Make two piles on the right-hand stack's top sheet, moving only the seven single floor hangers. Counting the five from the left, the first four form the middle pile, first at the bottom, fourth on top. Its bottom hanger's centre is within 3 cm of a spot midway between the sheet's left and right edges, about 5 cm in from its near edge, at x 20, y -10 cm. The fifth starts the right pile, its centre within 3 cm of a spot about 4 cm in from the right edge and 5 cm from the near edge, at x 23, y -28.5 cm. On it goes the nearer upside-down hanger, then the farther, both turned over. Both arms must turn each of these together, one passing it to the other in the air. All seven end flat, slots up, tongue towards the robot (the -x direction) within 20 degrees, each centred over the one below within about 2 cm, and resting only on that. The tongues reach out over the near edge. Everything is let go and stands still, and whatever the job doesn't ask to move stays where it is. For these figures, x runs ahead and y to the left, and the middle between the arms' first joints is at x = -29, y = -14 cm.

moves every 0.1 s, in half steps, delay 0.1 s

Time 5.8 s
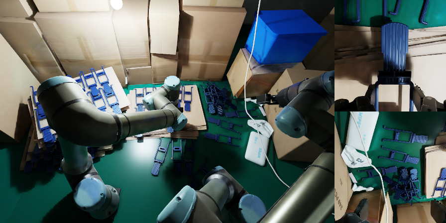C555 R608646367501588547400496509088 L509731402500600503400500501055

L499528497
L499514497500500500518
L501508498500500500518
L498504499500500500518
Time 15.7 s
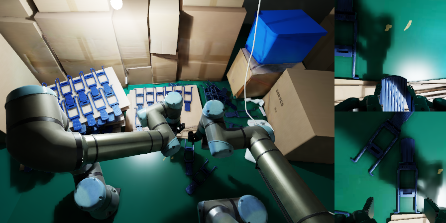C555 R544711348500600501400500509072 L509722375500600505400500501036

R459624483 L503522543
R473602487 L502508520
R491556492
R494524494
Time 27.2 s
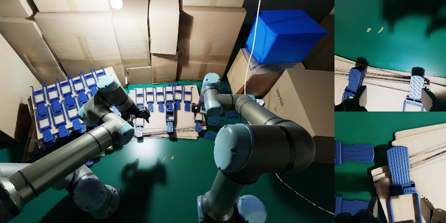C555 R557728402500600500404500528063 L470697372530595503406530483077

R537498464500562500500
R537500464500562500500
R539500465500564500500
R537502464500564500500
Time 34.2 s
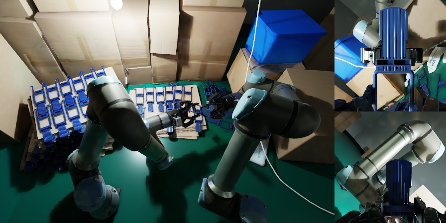C555 R548680381410491458479424562047 L545689390590509542520576438058

R500500500500502500523 L498498499501500498475
R500500500500502500523 L498500499500500500475
R502500501500502500523 L498500499500500500475
R502500501502500501514
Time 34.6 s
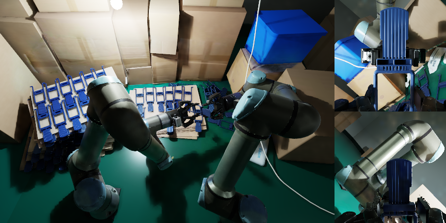C555 R548680381409491459480424562062 L545689390590509542521576439056

R531504513 L486502497501504505490
R560508528 L474508492502508513490
R574518536495510485490 L478516499506518529490
R563526531488520472490 L494524506508526542490
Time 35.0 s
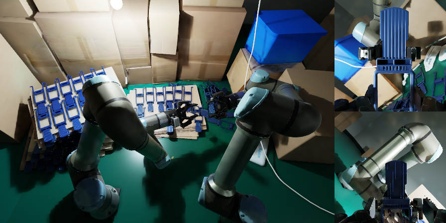C555 R555681384409491459480424561069 L542690389591513539515578439056

R548530525483530458490 L509528517511532550490
R541530521479534456500 L511528518509532549490
R536530518478536453500 L511528520510530547490
R536534518480536454500 L511528520510530547490
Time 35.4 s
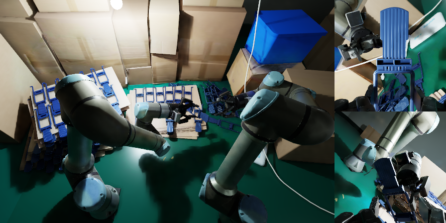C555 R564686388404511475474436573060 L543695392589539523480580443056

R533534519480534454500 L512530519512532548490
R535534520480534454500 L511530520511532550490
R536532518478536453500 L511530520511532550490
R536534518481536452500 L510528522511530550490
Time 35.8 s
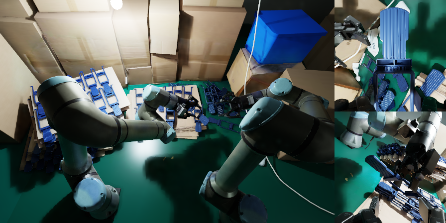C555 R570693392407537493475454585060 L545701395576564509446571455056

R535534515478536453500 L512528519511532550490
R537534516480534454500 L512528519511532550490
R537534516478534453500 L512530519509532549490
R535534515480534454500 L510534519509532549490
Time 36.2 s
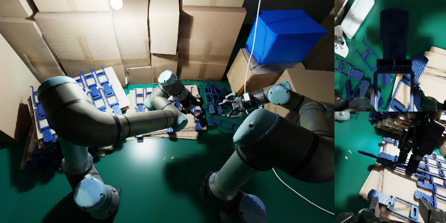C555 R577699395422563506484472595060 L547706399554584501419552473056

R532536516480534454500 L510534519509532549490
R533536514480534454500 L511534518511532550490
R530538515478534453500 L522564531511530550490
R530538512478536453500 L532592544511530550490
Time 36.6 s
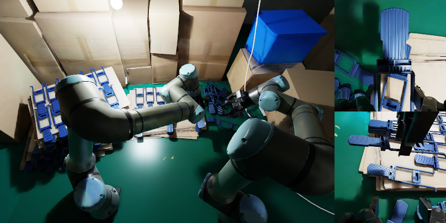C555 R583705398446583511499486599060 L549712402525597498403525493056

R527544513480536454500 L533598547507526541490
R528552511481534452500 L527578534505522531490
R524588514480534454500 L512542516503512515490
R521618516480534454500 L506518506502504508490
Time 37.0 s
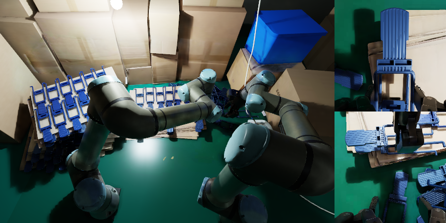C555 R589713401475597509518496598060 L554727409502600501400502508056

R511618513482528462500
R506596510486522469500
R501552503493512484500
R499524502497506494500
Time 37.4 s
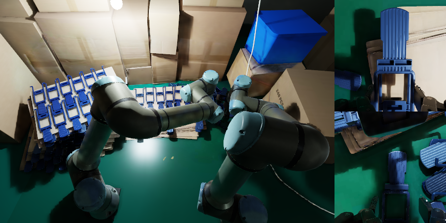C555 R591732403499600501534500594060 L554728410500600501400500509056

hold
hold
hold
hold
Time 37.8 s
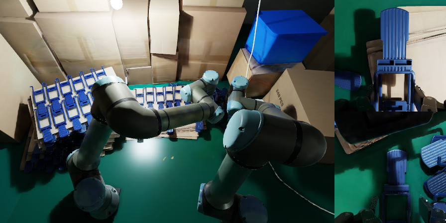C555 R591733403500600500535500594060 L554728410500600501400500509056

L500516500
L500532500
L500536500
L498526499
L498512499500500500521
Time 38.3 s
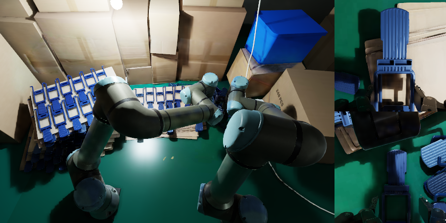C555 R591734403500600500535500594060 L554733410500600502400500509056

L498508499500500500521
L498502499500500500521
L498500499500500500513
L495468497
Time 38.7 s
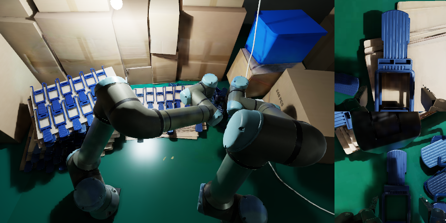C555 R591734403500600500535500594060 L554734410500600502400500509076

L493434496
L484414488497490482500
L478418483493480464500
R486526504 L462430474489470450500
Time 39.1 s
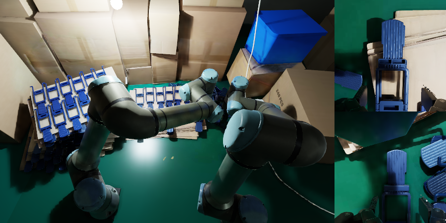C555 R591733403500600500535500594060 L553724408505600500400505506077

R471552506 L459430472490468448500
R471566506 L454436467490466448500
R485558503 L456436468490466448500
R498538499 L460438465490466448500
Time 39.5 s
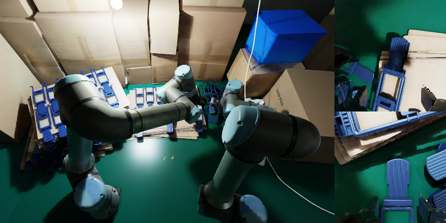C555 R587741404500600500535500594060 L546712403536593499408536486076

R499522497 L461438464490468448500
R501506498500500500468 L470444464490468448500
R501502498500500500468 L476452470489468447500
R501498498500500500469 L483462474489466447500
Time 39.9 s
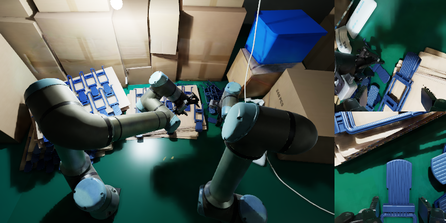C555 R587745404500600500535500594053 L540702396564577504429561466076

R501498498500500500481 L484466475489466447500
R497466501500500500481 L488468477490466448500
R495436501500500500481 L488472477490468448500
R457404515 L491472476490468448500
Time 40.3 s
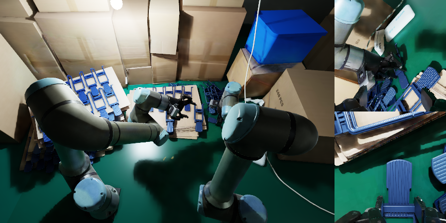C555 R587742404500600500535500594047 L537695392584552516461577449076

R424400524 L490472473490468448500
R420408514507488516490 L493472473489468450500
R446424497514478531490 L491474472489468450500
R472434477521468544490 L495478476490474457500
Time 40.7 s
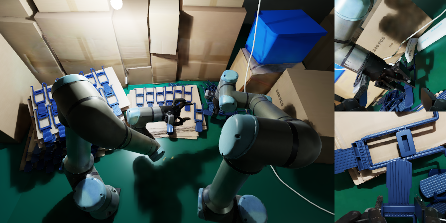C555 R576726407495600502532500595047 L535690388592525531499581441076

R478436469520468546490 L495484481492478466500
R482436462520466546490 L498490492497490482500
R482436462520466546490 L498498496500496493500
R480436463520466546490
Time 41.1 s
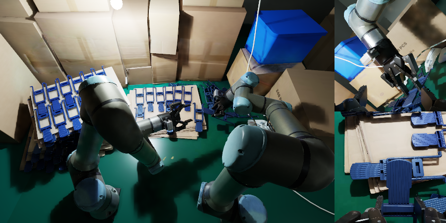C555 R571714402466593509512494599047 L535687385591509541521576439076

R479436465520466546490
R474440465520466546490
R472440468523466545490
R474448473522466547490
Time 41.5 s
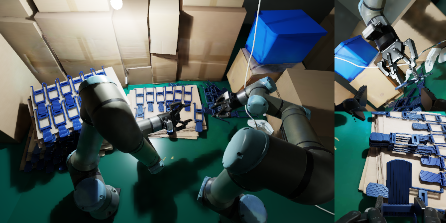C555 R567704395438578509494483598047 L535687385591509541520576439076

R476456477522466547490
R479464481520466546490
R477464480520468546490
R474464481520468546490
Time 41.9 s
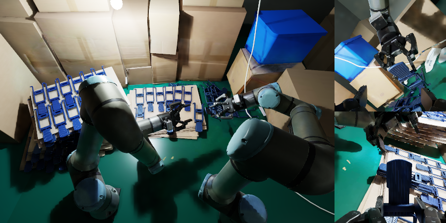C555 R562696390417556502481467592047 L535687385591509541521577439076

R472464480522466547490
R472466480522466547490
R472468480522466547490
R471468479520466546490
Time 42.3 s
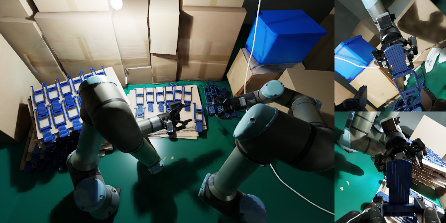C555 R557689387405529489474449582047 L535687385591509541521577439076

R469468478520466546490
R471468479520466546490
R471470479520466546490
R478474483518472538490
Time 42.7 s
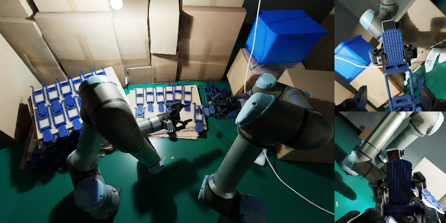C555 R551683383405504470476432570047 L535687385591509541521577439076

R481480485513478530490
R491490492507490516490
R495496497503494506490
hold
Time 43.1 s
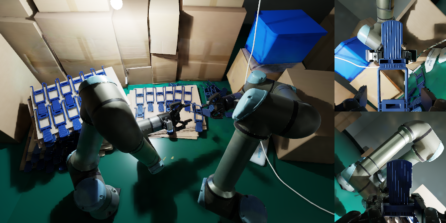C555 R548680381409491459480424562047 L535687385591509541521577439076

hold
hold
hold
L523504513
L544508528
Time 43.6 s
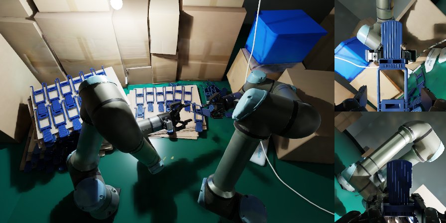C555 R548680381409491458479424561047 L535687385591509541521577439076

L557508533
L550506526
L531502513
L519502506
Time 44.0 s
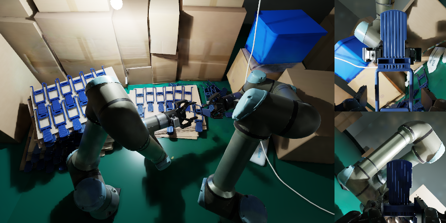C555 R548680381409491458479424561047 L543688390591509541521577439076

L506500501500500500460
L504500500500500500460
L501500498500500500460
L501500498500500500472
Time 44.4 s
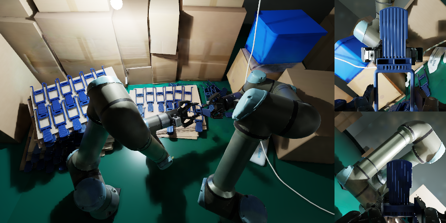C555 R548680381409491458479424561047 L545689391591509541521577439058

R500500500500500500523 L501498498500500500475
R500500500500500500523 L501498498500500500475
R502500501500500500523 L501498498500500500475
R502500501500500500514 L498498499
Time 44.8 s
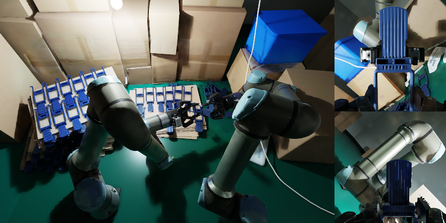C555 R548680381410491458479424561062 L545689390591509542521577439056

R534502513 L486502497501504505490
R567504524 L474506492502508513490
R596498518499508481500 L479514500505518528490
R598492501501516462500 L494520506507524541490
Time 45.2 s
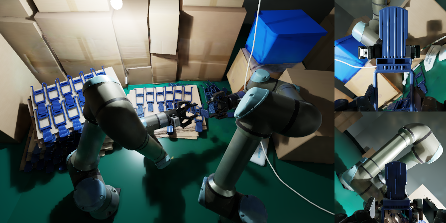C555 R556680383409492459479424561069 L542690389591513538514578439056

R598482478502522444500 L507524516509530549490
R595478471502522441500 L511526518511530550490
R592476465501522438500 L513526521511532550490
R593476466501522438500 L511526520512532548490
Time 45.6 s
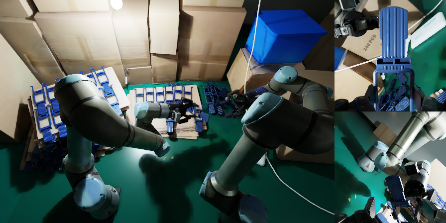C555 R573678380407522470463433564069 L543695392589539523480580444056

R593476466501522438500 L511524520509532549490
R593476466500522440500 L511526520510530547490
R577480470501520450500 L511524520511530550490
R562484476502516460500 L511528520511530550490
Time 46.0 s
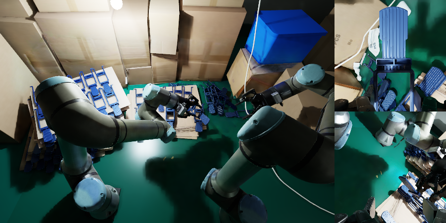C555 R590673374419556482450449570069 L545700395576564510446571456056

R533492487500508479500 L512526519511532550490
R515496495501504491500 L511526520509532549490
L510530519511532550490
L510530519511530550490
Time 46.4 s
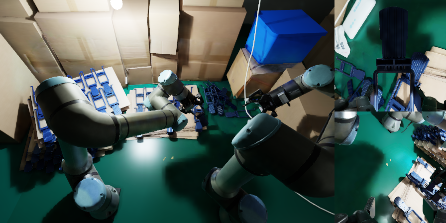C555 R596672372426566487447456573069 L547704399554584502419552473056

L511532518511530550490
L511530518509530549490
L522560531509532549490
L531590546509532549490
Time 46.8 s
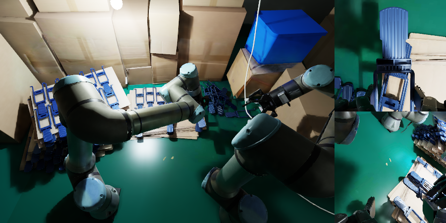C555 R596672372426566487447456573070 L549710402526597500404526493056

L533596547508526542490
L526578535506520533490
L513542517503510518490
L508520507500504507490
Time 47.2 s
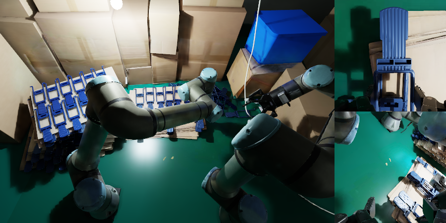C555 R596672372426566487447456573070 L554725409502600502400501509056

hold
hold
hold
hold
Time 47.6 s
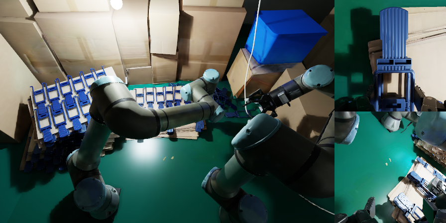C555 R596672372426566487447456573070 L555726410500600503400500509056

L497516501
L497532501
L497536501
L500528500
L500514500500500500519
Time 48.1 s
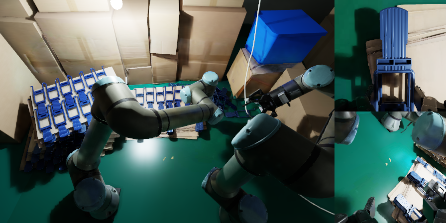C555 R596672372426566487447456573070 L554730410500600503400500509056

L500508500500500500519
L498502499500500500519
L498500499500500500512
L496464500
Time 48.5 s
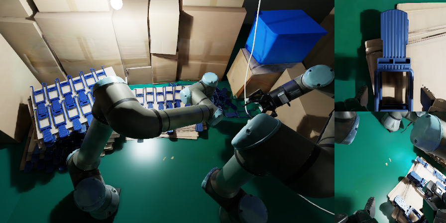C555 R596672372426566487447456573070 L554731410500600503400500509075

L495426501
L472380509
L447364516498500499500
L421358522
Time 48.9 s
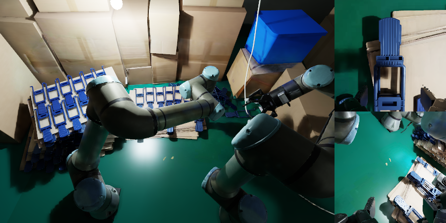C555 R596672372426566487447456573070 L551718410500600502400500509075

L413364524496500500500
L422388520
L437408517
L466450508
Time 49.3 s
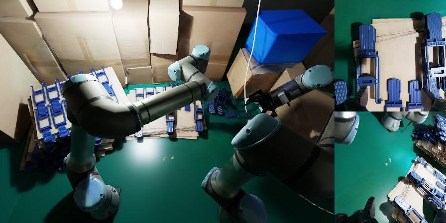C555 R596672372426566487447456573070 L537696414500600500400500509075

L485476505
hold
hold
hold
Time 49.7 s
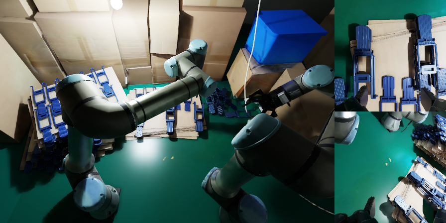C555 R596672372426566487447456573070 L534692415500600500400500509075

hold
hold
hold
hold
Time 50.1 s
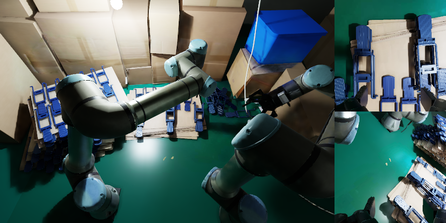C555 R596672372426566487447456573070 L534692415500600500400500509075

hold
hold
hold
hold
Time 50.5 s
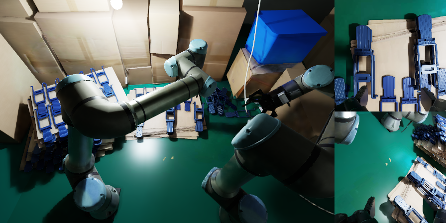C555 R596672372426566487447456573070 L534692415500600500400500509075

hold
hold
hold
hold
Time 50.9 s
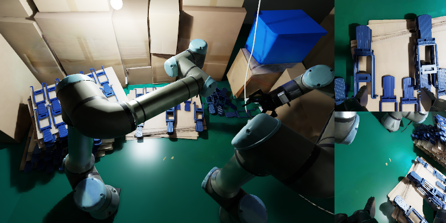C555 R596672372426566487447456573070 L534692415500600500400500509075

done
